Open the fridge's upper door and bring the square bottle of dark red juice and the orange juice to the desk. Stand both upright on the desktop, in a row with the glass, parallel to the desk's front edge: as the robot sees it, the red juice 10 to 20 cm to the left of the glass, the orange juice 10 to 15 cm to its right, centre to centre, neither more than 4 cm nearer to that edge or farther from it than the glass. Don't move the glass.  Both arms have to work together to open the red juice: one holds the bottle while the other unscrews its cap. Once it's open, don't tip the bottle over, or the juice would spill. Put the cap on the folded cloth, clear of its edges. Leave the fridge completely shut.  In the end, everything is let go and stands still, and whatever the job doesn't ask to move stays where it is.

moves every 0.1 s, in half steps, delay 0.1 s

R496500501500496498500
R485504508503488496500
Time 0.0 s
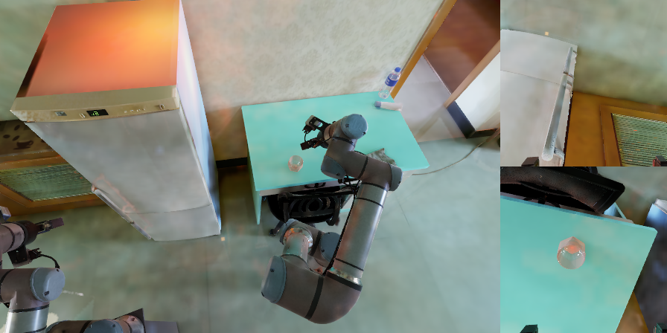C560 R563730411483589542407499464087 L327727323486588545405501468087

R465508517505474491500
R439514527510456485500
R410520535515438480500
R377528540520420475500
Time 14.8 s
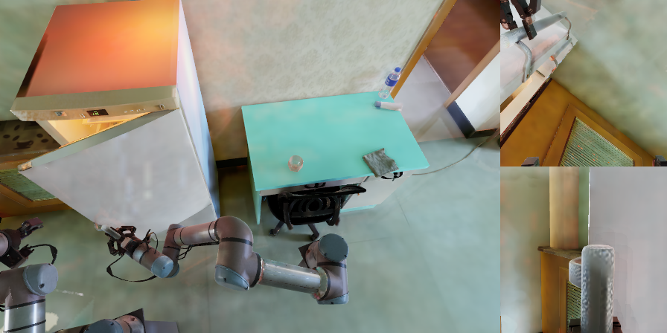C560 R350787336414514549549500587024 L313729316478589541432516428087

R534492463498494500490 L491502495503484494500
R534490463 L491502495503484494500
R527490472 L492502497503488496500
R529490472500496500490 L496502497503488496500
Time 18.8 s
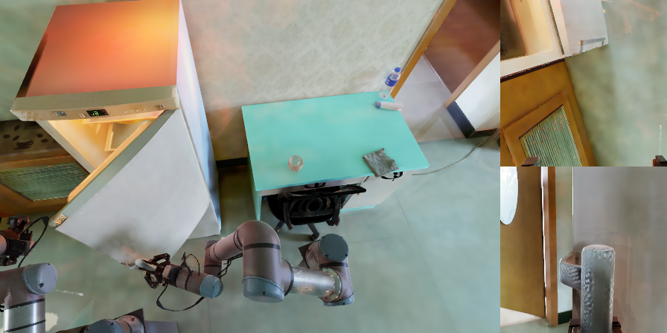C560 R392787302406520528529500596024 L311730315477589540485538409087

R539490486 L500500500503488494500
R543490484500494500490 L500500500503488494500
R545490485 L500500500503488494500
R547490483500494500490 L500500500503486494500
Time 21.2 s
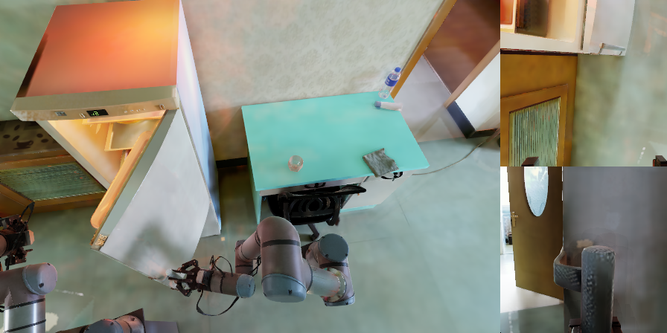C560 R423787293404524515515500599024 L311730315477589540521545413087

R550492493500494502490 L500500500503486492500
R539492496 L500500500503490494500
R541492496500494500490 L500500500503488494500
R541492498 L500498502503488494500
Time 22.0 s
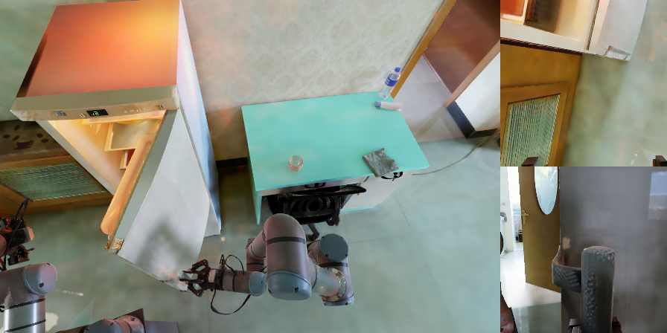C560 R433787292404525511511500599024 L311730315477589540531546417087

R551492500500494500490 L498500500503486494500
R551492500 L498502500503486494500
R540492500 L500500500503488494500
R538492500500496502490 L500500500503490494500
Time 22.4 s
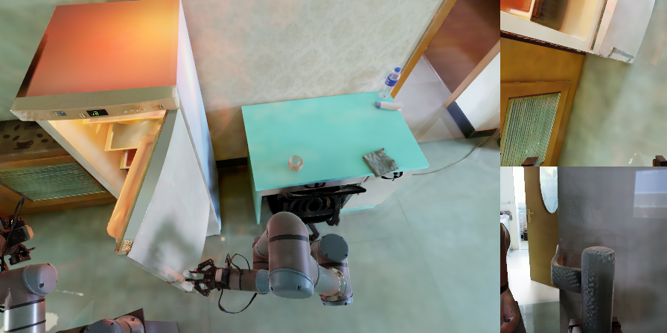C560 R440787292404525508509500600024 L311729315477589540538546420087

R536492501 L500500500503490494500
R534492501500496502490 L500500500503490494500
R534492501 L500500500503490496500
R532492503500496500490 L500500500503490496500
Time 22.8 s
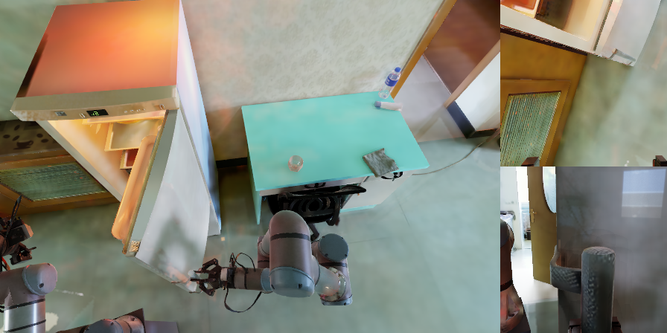C560 R443787292404525507507500600024 L311730315477589540542546422087

R530492503 L500500500503492496500
R528494502 L500500500501492496500
R524494502500496500490 L498500500501494496500
R522494501 L500500500500494498500
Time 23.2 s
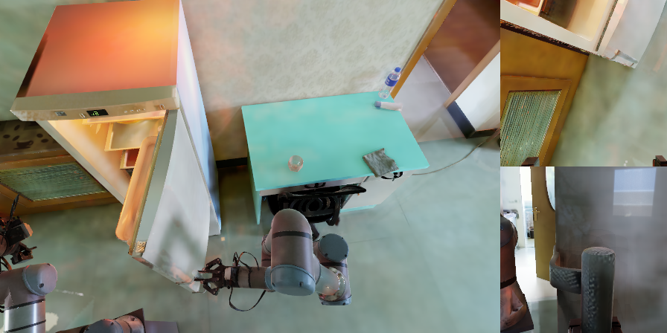C560 R447787292404526505506500600024 L311730315477589540545546424087

R520494501 L498500500
R518494503 L500500500502496498500
R518494503 L500500502502496498500
R516494502
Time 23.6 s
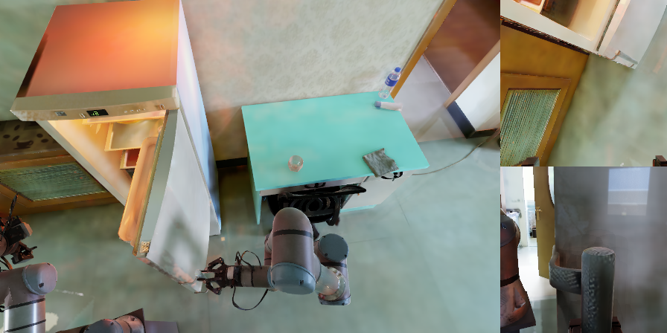C560 R449787292404526504504500600024 L311730315477589540548546425087

R514494502 L500500500502496498500
R512494502500498502490
R512494502
R510494502
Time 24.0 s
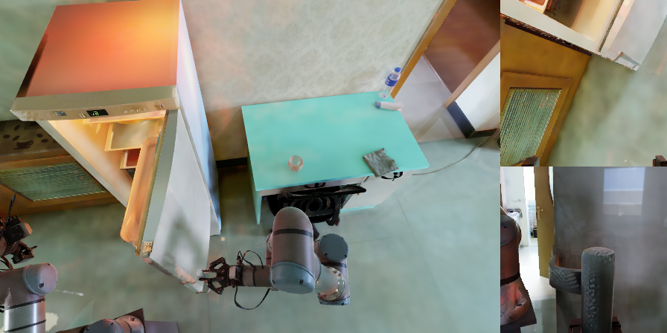C560 R451787292404526504504500600024 L311729315477588541549547426087

R510494502 L500500500500498498500
R510494502
R510494502
R510494502
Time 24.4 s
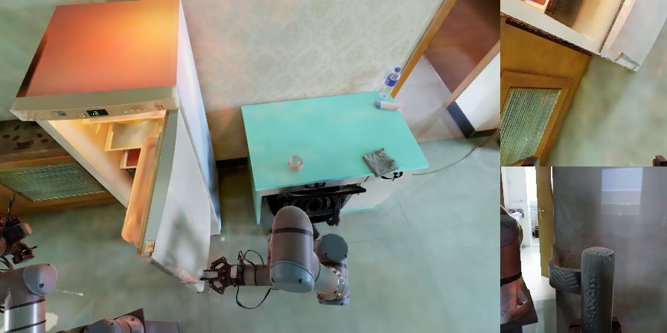C560 R452787292404526503503500600024 L311730315477589541550546427087

R510494500 L500500500500498500500
R510494500
R510494500500498500490 L500500500500496500500
R510494500
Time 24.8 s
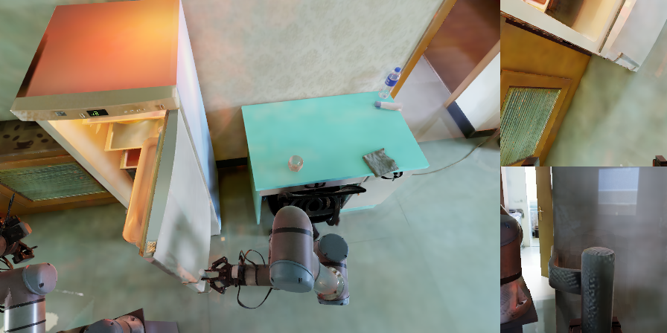C560 R453787292404526503504500600024 L311730315477589540551546427087

R508494499
R506494499
R504494499
R502494500
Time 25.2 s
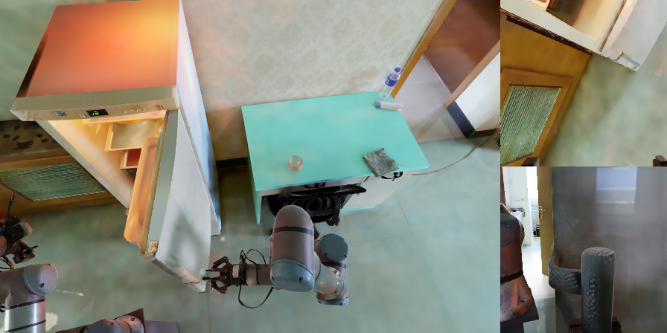C560 R454787293404527503503500600024 L311730315477589540552546428087

R502494500
R500494500
R500494500
R500494500
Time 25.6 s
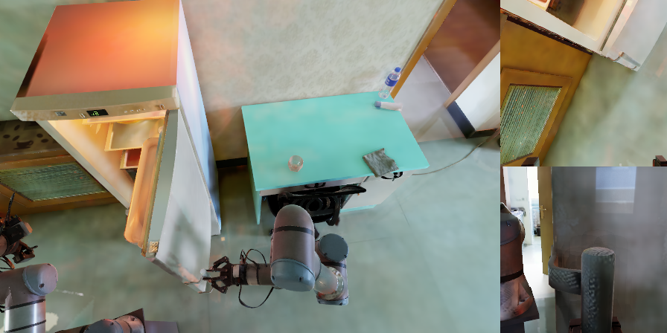C560 R454787293404527502503500600024 L311730315477589540551546428087

R500494500
R498494500 L503504507500500498500
R498494500 L513518524501502492500
R498494500 L529538551504506486500
R498494500 L550566581505510479500
R498494500 L573594608508514471500
R498494500 L598618630510518461500
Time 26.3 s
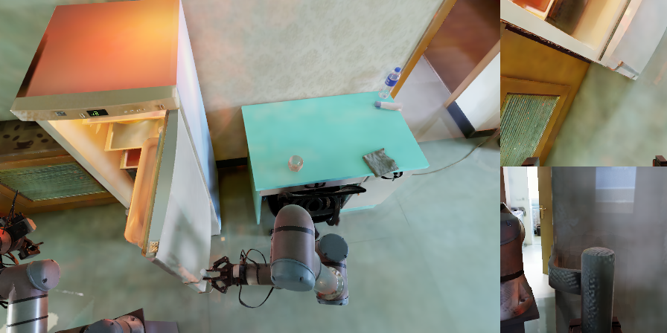C560 R454787293404527502503500600024 L315735322484589542552544427087

R498494500 L622640642511522453500
R498494500 L646656644512524447500
R498494500 L619626607509520457500
R498494500 L635632597507522455500
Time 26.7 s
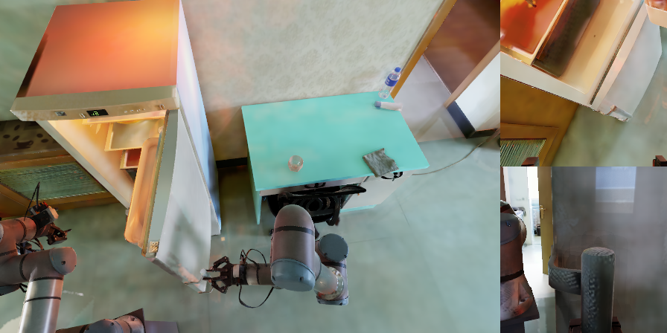C560 R454787293404527502503500600024 L330751339505588547553538424087

R498494500 L651638584508524449500
R498494500 L675650571507528442500
R498494500 L694656552506532436500
R498494500 L703652523504534432500
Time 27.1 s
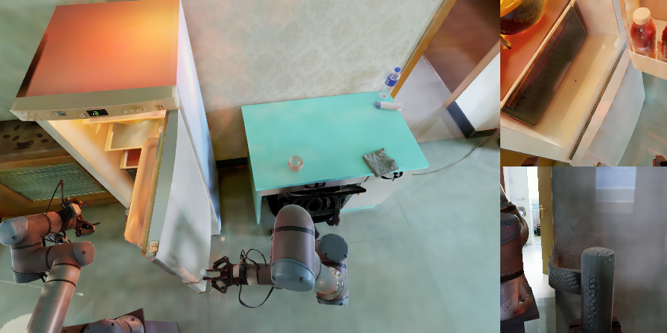C560 R454787293404527502503500600024 L348768349528583549553529420087

R498494500 L704640491502536432500
R498494500 L696622459500536433500
R498494500 L684602433498534435500
R498494500 L667580412497534439500
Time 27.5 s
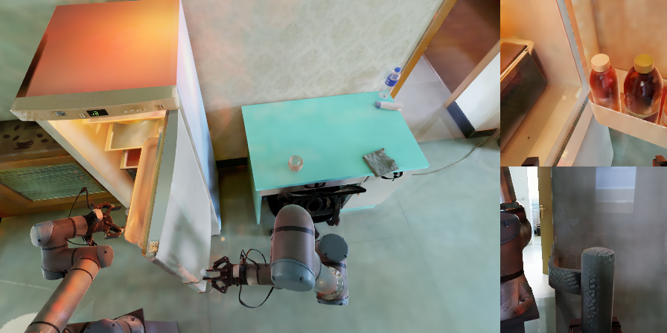C560 R454787293404527502503500600024 L372784349557570543546516413087

R498494500 L647560401496532445500
R498494500 L625542396495530451500
R498494500 L602528400496526459500
R498494500 L580516413495520467500
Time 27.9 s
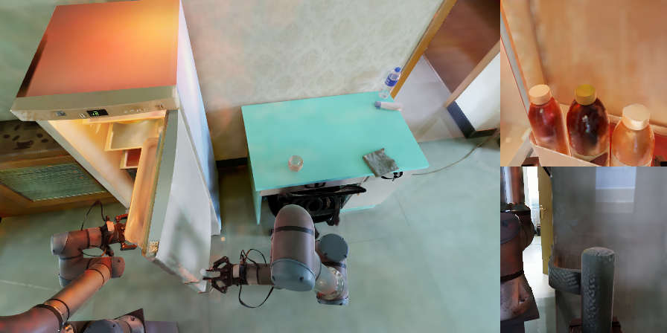C560 R454787293404527502503500600024 L388791339575557535538506408087

R498494500 L557510434496514475500
R498494500 L535506457496510483500
R498494500 L520504475497506491500
R498494500 L510502485
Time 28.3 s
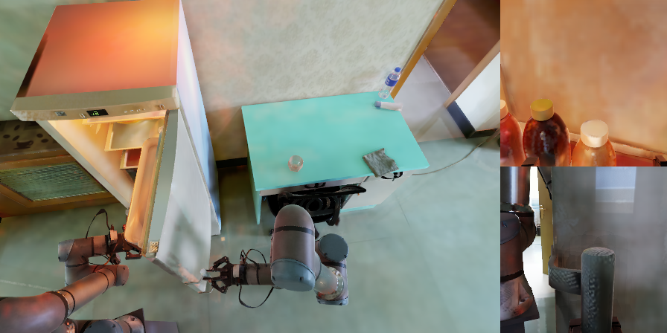C560 R454787293404527502503500600024 L396792330583548528532501405087

R498494500 L505502493
R498494500 L503502496
R498494500
R498494500
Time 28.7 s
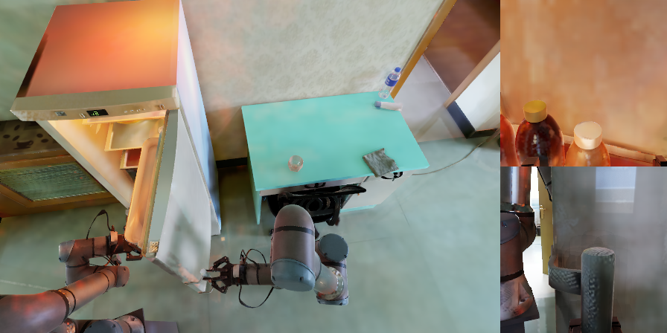C560 R454787293404527502503500600024 L397793329584547527531500405087

R498494500
R498494500
R498494500 L504504503
R498494500 L517510511
R498494500 L533522521
R498494500 L554536532500500502500
R498494500 L575546542
R498494500 L590552544
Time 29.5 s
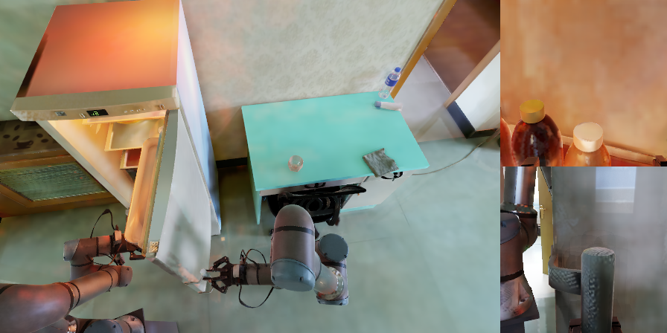C560 R454787293404527502503500600024 L401796332584548527531500405087

R498494500 L599556541
R498494500 L600552535
R498494500 L591546528502498498500
R498494500 L572534519
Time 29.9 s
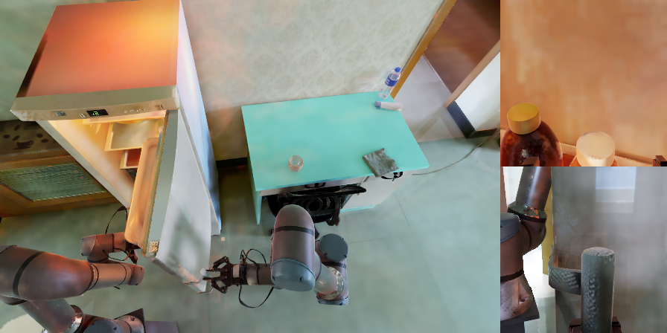C560 R454787293404527502503500600024 L411802336583548527530500405087

R498494500 L547522511
R498494500 L527512506
R498494500 L514506504
R498494500 L508502503
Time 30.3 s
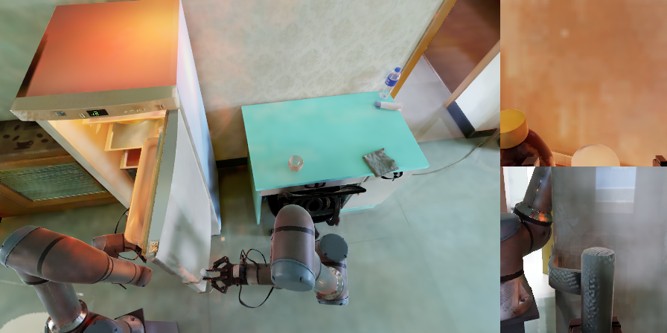C560 R454787293404527502503500600024 L418805337584548527531500405087

R498494500 L503500505
R498494500
R498494500
R498494500
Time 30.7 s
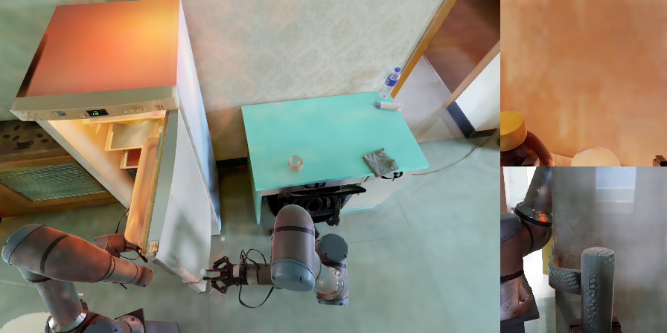C560 R454787293404527502503500600024 L419805338584547528531500405087

R498494500
R498494500
R498494500
R498494500 L498500498500500500460
R498494500 L498500498500500498460
R498494500 L500500498500500498460
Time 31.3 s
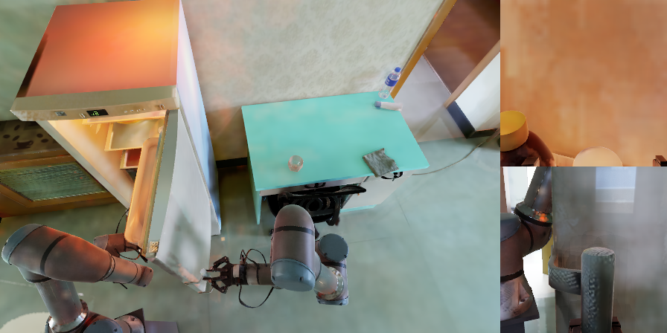C560 R454787293404527502503500600024 L419805338584547528531500405087

R498494500
R498494500 L500502498498500500460
R498494500 L500502500498500500460
R498494500 L500502500498500500460
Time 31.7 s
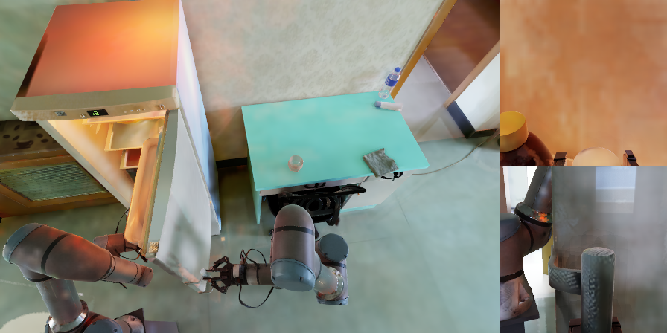C560 R454787293404527502503500600024 L419805338584547528531500405047

R498494500 L500502500500500500460
R498494500 L500500500500500500462
R498494500 L500500500500500500462
R498494500 L500500500500500500462
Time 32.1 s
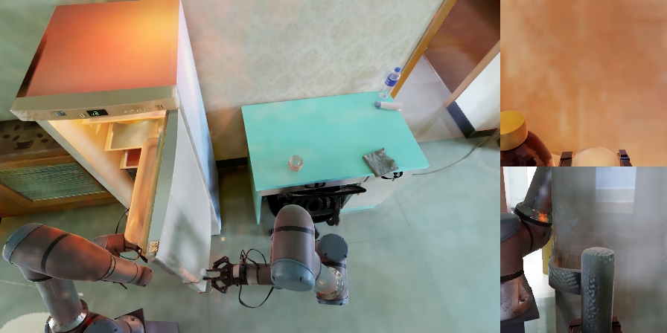C560 R454787293404527502503500600024 L419805338584547528531500405038

R498494500
R498494500
R498494500
R498494500
R498494500
R498494500
R498494500
R498494500
R498494500
R498494500
R498494500
R498494500
R498494500500500502540 L500488500
R498494500500500502540 L500476500
R498494500500500502540 L500464500
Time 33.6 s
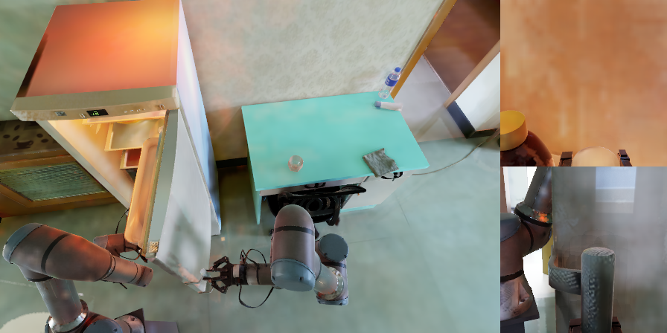C560 R454787293404527502503500600024 L419805338584547528531500405038

R498494500500500502540 L500464502
R500502500500500500540 L500460500
R500506500500500500540 L500458500
R500506500500500500527 L500454500
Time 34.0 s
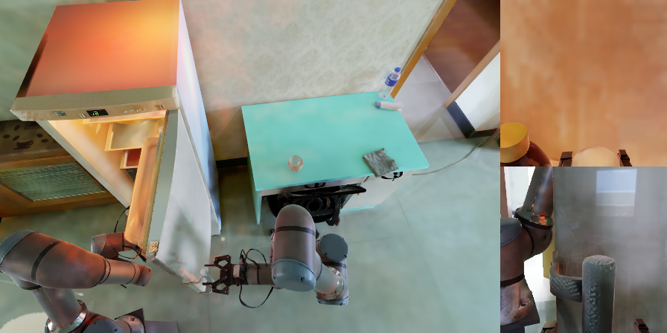C560 R454785292403526502502500600062 L419801338584547527531499405038

R500506500500500498524 L500450500
R500504500500500498521 L500448502
R500502500500500500510 L500458502
L500456502
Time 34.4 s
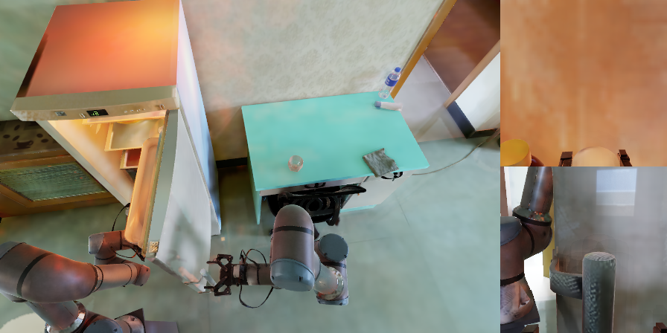C560 R454786292404526502502500600087 L419795338584547527531499405038

L500456502
L502452502
L502448502
L502446502
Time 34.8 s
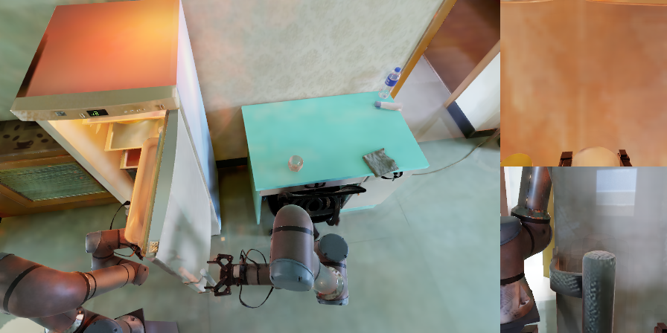C560 R454786292403526502502500600087 L419790338584547527531499405038

L502454500
R506496501 L500454500
R510492500 L498454500
R516488500 L498452502
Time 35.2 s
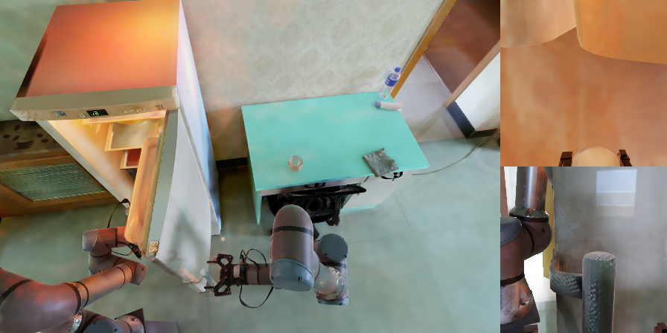C560 R454786292403526502502500600087 L419785338584547527531499405038

R520484501 L498448502
R522484499 L498446502
R518486501 L498454502
R520486499 L490458500
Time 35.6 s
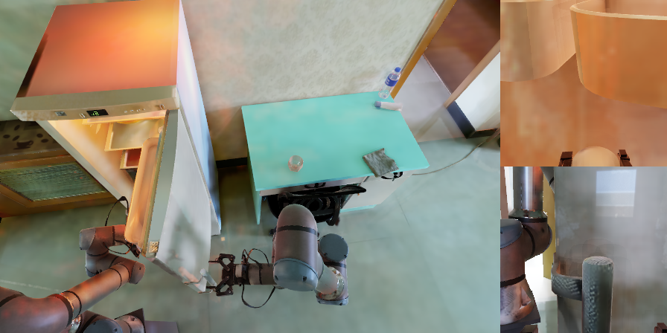C560 R456784292403526502502500600087 L418780338584547527531499405038

R522484499 L482460501
R526482500 L475460502
R528480500 L471460502
R528480500 L469458503
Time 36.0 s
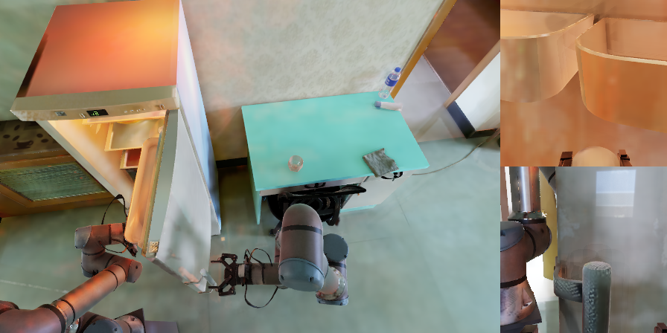C560 R459782292403526502502500600087 L417776338584547527531499405038

R529480498 L467458503
R529480498 L469460501
R538454506501500496500 L441440503
R548426515501500492500 L414422505
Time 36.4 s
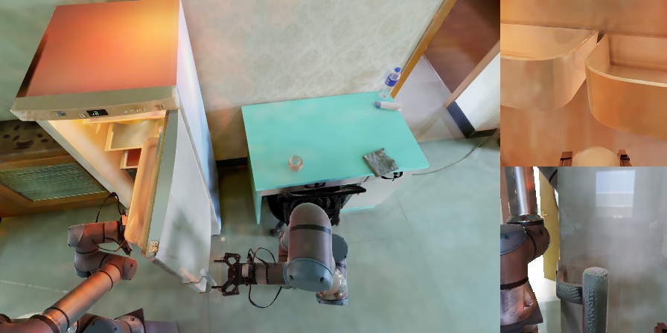C560 R462779292403526502502500600087 L412771338584547527531499405038

R548388532500498486500 L398394505502498500490
R542362543501498482500 L392372506502494500490
R533384537500498484500 L417394501
R530372541499498482500 L437378501502490500490
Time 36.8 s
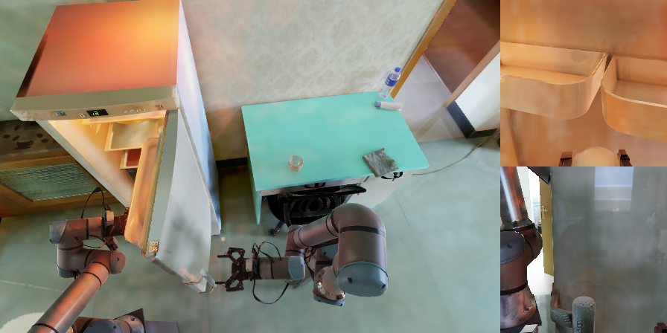C560 R467766296405531502502500600087 L400759339583547528533499405038

R529358547499496480500 L456366499502486500490
R528340555499496478500 L474344498502480500490
R529328561499496478500 L486326498502474500490
R525362548500498484500 L492362499502480500490
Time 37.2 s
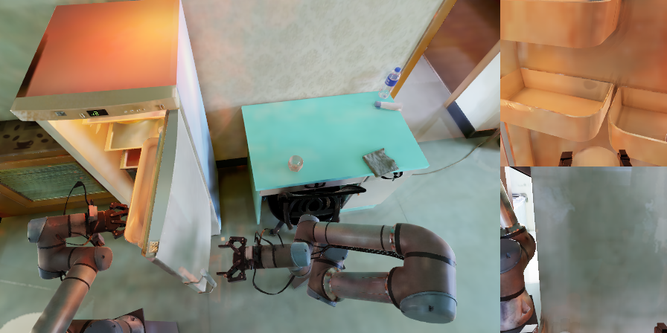C560 R469752301407538501501500600087 L396746339582547533537500407038

R524358554500498486500 L498356498502478498490
R521356562500498488500 L503350496502478498490
R515346577499498492500 L505334497502478498490
R509338588499498494500 L507320497500478500490
